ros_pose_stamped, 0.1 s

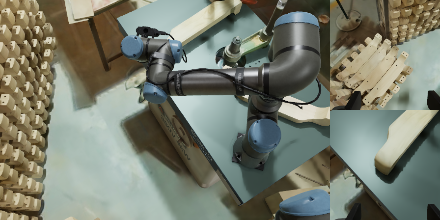R 505 -501 214, -6 -54 -84, -99 -7 11, 87. L 373 357 435, 51 3 -86, 0 -100 -3, 87. Camera 241 174 1240, 13 -40 -91, -95 -31 0
right_pose: {position: {x: 0.5050, y: -0.5011, z: 0.2135}, orientation: {x: 0.711, y: -0.644, z: 0.168, w: 0.229}}
right_gripper: {position: 0.0871}
left_pose: {position: {x: 0.3730, y: 0.3570, z: 0.4350}, orientation: {x: -0.964, y: 0.003, z: -0.264, w: 0.017}}
left_gripper: {position: 0.0874}

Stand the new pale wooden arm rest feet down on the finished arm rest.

right_pose: {position: {x: 0.5156, y: -0.5370, z: 0.1638}, orientation: {x: 0.600, y: -0.723, z: 0.199, w: 0.277}}
